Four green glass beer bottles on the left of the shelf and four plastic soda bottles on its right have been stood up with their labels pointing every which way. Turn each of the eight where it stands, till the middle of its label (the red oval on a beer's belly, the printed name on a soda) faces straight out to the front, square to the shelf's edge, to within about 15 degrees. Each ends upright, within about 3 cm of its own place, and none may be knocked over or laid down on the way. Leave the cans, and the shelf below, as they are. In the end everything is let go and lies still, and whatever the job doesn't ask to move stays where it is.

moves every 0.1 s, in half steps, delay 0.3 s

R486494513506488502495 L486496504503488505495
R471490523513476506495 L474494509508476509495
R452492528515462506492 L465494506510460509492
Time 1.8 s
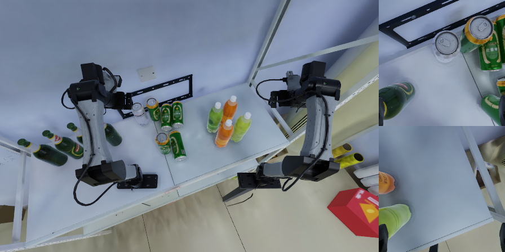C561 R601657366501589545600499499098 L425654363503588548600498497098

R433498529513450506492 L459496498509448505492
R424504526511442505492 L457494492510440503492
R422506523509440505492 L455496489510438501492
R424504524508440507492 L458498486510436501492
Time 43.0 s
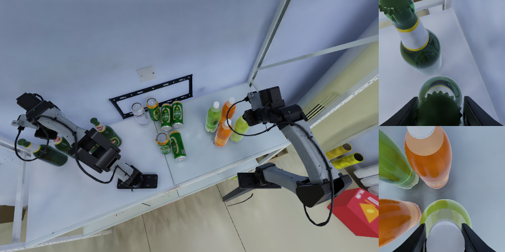C561 R566672358476584549592502540031 L344673334440580500499499600038

R484504477496434501500 L502486528505566510500
R486502477496436501500 L502486528505566510500
R485502479495436503500 L514494525505566504500
R485500479497438503500 L525504522503566497500
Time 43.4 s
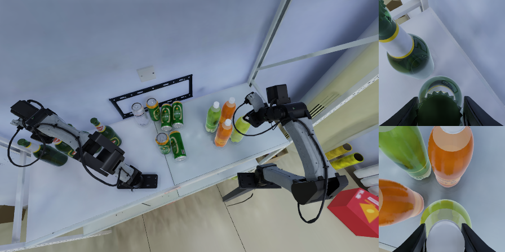C561 R566672357464583541577502563031 L344673334442580516525499597038

R487500480497442503500 L527502520505566497500
R489500480495446503500 L527502522505566497500
R490500483496454501500 L525502520505564497500
R494500484496462501500 L523500521505564497500
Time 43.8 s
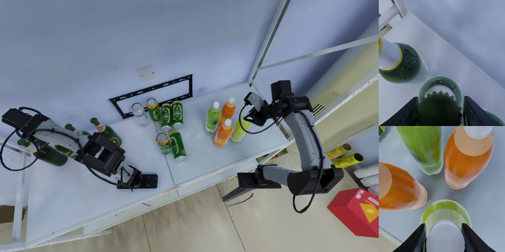C561 R566672357454583531559502581031 L345673334448580531549498587038

R492500485496472501500 L521500521507564498500
R493500488496480501500 L521500521507562496500
R499500498499490498529 L519498520507558496500
R505502504500496494529 L518498518507554498500
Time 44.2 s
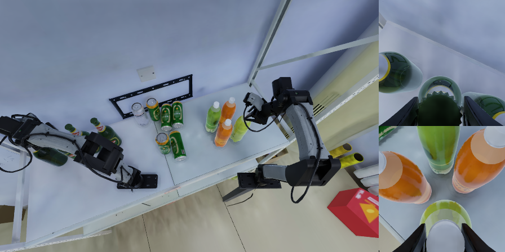C561 R566672357449583523544502590031 L346673333458580543570498571038

R511496514502510492529 L516498517509546498500
R517488522503520488513 L514498517509538498500
R515476519503536490506 L512498516507528496500
R514462515502548494500 L508498515507520496500
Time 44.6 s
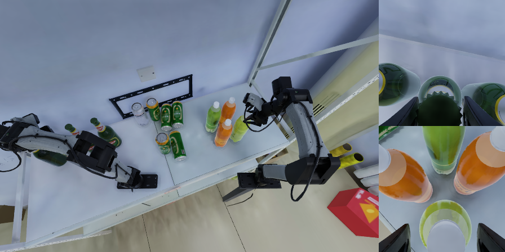C561 R566672357449583521540501592062 L346673333469580551584498553038

R512456508503554497500 L502498513504512499522
R513452506502558499500 L499498510502506501522
R513462504500562500500 L506490508502502494525
R513468504500564500500 L517482507501500488513
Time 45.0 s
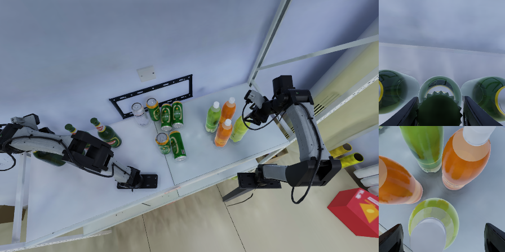C561 R568670359456584530554498584071 L346673333475580555590498544042

R514476502500566500500 L505458497500496492507
R514480502502566501500 L495438488499492496500
R516486501502566501500 L466444480508496500500
R517492499502566501500 L446460472516500503500
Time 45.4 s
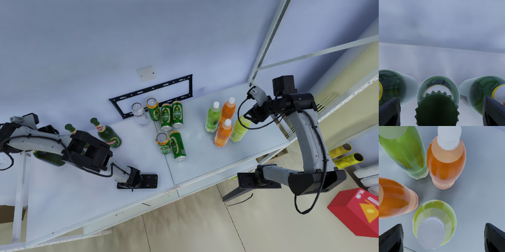C561 R568665359465584542575498567071 L346671333476580555590497544071

R518498501502552499500 L458490479515502498500
R520502495499550498500 L458500481514504496500
R524506490497552495500 L456494479513504500500
R520506489497544495500 L456486479512502503500
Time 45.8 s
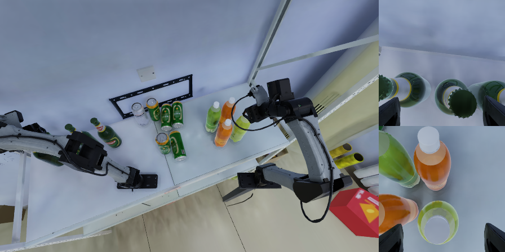C561 R568662358476583550589498545071 L339662328471578556587498549071

R522508483496546493500 L451490469512500501500
R526508481496550493500 L449494468513500500500
R524506482496542491500 L455494476513502500500
R525502486498544491500 L459498476511500499500
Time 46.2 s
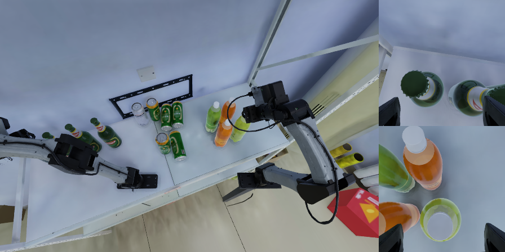C561 R568663357486584553596499526071 L331662323470576557586496551071

R524500490500542492500 L466496482511502499500
R519496493502538492500 L463492483510502501500
R520494497502532492500 L472496488510502501500
R517490499504534493500 L480502490509502498500
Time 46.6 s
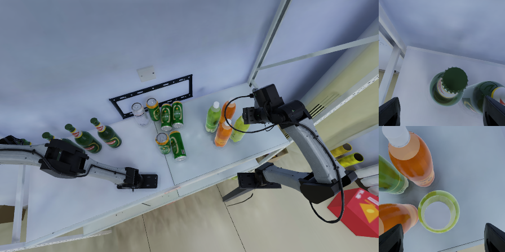C561 R569664354496585553600498509071 L322661316467574558584495554071

R515488498504536493500 L487502496509502498500
R514488496504534493500 L482498497508502500500
R515488498505530491500 L487500500506502500500
R516488496505530491500 L487502502504502501500
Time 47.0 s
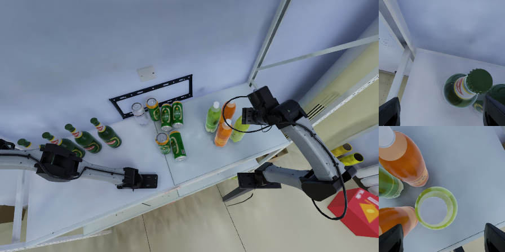C561 R569664353504585552600498495071 L316660312464573559583496555071

R511486497505532491500 L489502503501502502500
R511488497505530491500 L487502502498502506500
R509488498505524491500 L489502503
R509490498505518491500 L489504503
